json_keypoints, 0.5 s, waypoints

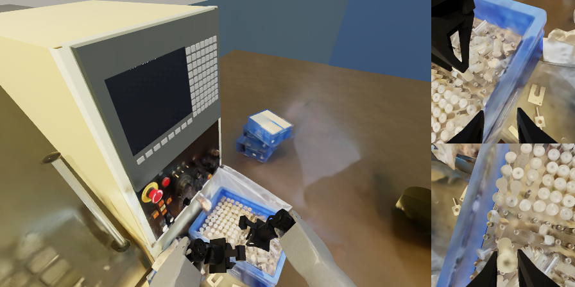R 541 -51 206, 9 52 -85, 96 -26 -6, 19. L 467 20 240, 19 -59 -78, -97 2 -25, 32. Base. Camera 155 61 1049, 76 1 -65, -1 -100 -3
{"right": {"points": [530.3, -113.7, 307.2, 522.3, -45.5, 206.9, 559.7, -55.8, 204.5]}, "left": {"points": [444.4, 90.9, 333.9, 442.4, 20.2, 233.6, 492.4, 19.3, 246.6]}, "base": [0.0, 0.0, 0.000]}

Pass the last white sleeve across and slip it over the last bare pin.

{"right": {"points": [570.2, -51.9, 297.2, 553.8, -9.4, 184.9, 586.9, -10.1, 184.7]}, "left": {"points": [407.2, 111.8, 358.2, 420.4, 69.4, 243.7, 469.0, 69.4, 261.0]}, "base": [-0.1, 0.0, 0.000]}
